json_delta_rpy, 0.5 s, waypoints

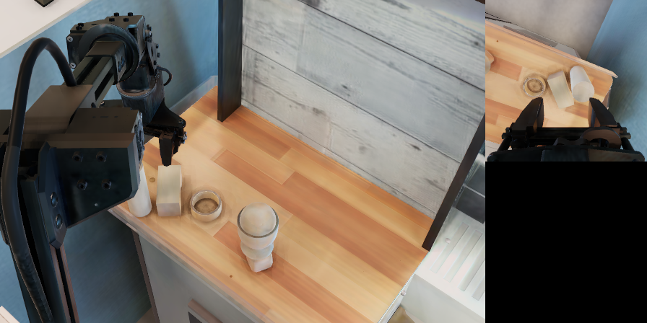R 265 237 127, -1 0 -100, -39 92 0, 50. Camera 4 -131 659, 47 40 -79, 65 -76 0

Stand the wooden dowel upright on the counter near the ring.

{"arm": {"position": {"x": -15.1, "y": 18.6, "z": -15.2}, "rotation": {"roll": 0.1, "pitch": -0.8, "yaw": 6.9}, "grip": 0.88}}
